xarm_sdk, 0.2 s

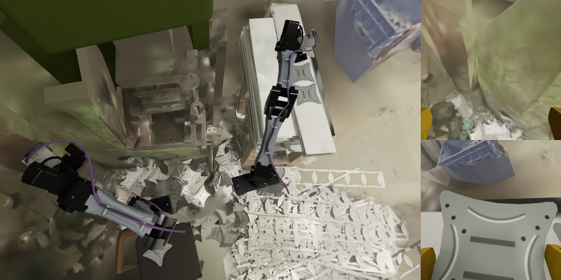R 535 -632 854, 27 -80 -53, -92 -4 -40, 85. L 211 433 1016, 73 45 -50, 52 -85 -1, 93. Camera -92 -11 1748, 30 -8 -95, -26 -97 0
right.set_servo_cartesian([535.3, -631.6, 854.2, -142.9, -48.4, -116.9])
right.set_gripper_position(780)
left.set_servo_cartesian([210.9, 432.9, 1015.9, -179.1, -59.7, 30.8])
left.set_gripper_position(850)

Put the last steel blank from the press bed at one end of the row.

right.set_servo_cartesian([546.6, -632.6, 849.0, -139.8, -47.3, -117.6])
right.set_gripper_position(659)
left.set_servo_cartesian([211.0, 432.8, 1015.9, -179.2, -59.8, 30.8])
